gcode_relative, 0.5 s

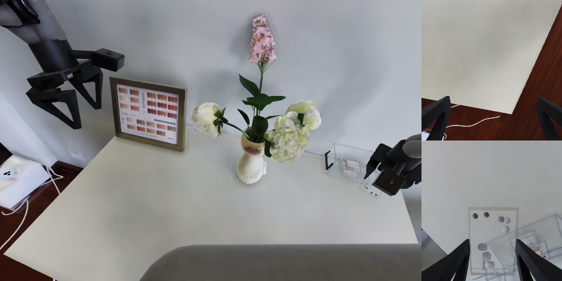R 379 -389 92, 2 2 -100, 72 69 3, 46. L 399 312 313, -21 -15 -97, -98 -2 22, 86. Base. Camera 65 61 575, 70 0 -72, 0 -100 0

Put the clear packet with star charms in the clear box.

T1 G91 G1 X92.0 Y-5.9 Z43.6 A-18.9 B-15.0 C26.0 S33.9
T2 G91 G1 X0.0 Y0.0 Z0.0 A0.0 B0.0 C0.0 S86.1
